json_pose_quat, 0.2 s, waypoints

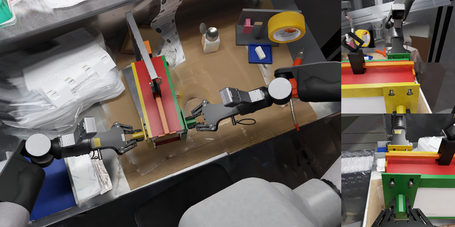R 312 -91 154, 23 91 -35, 97 -26 -4, 17. L 352 57 151, -26 -90 -35, -96 26 3, 17. Camera 135 75 1077, 24 -13 -96, -49 -87 0
{"right": {"position": [0.312, -0.091, 0.154], "rotation": [0.360, -0.658, -0.491, -0.443], "gripper": 0.017}, "left": {"position": [0.352, 0.057, 0.151], "rotation": [0.462, 0.506, -0.646, 0.337], "gripper": 0.017}}

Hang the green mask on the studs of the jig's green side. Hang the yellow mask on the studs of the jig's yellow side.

{"right": {"position": [0.311, -0.090, 0.153], "gripper": 0.000}, "left": {"position": [0.351, 0.056, 0.152], "gripper": 0.000}}
